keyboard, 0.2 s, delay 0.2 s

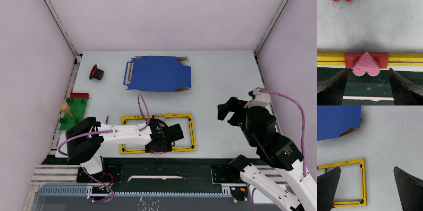R 257 664 361, -8 34 94, 95 31 -3, 83. L -24 895 275, -1 95 31, 100 0 4, 65. Camera 941, -2 87 49, 100 3 0

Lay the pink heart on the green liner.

L> x1
